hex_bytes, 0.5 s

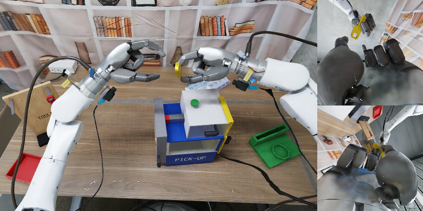R 60 387 413, -82 46 -35, 44 12 -89, 6, tips -47 -149 233, -47 -162 232, -21 -135 138, -1 -137 134, 13 -143 127. L -1 347 410, 97 17 -20, 25 -36 90, 50, tips -68 136 220, -69 197 220, -33 154 123, -15 157 118, 1 164 112. Camera 789, 0 78 63, 100 0 0

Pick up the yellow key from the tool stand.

6F985397844960C995FFF80080080080080080080080080080080080080080080063378671D8FBBCDA60754800800800800800800800800800800800800800800800
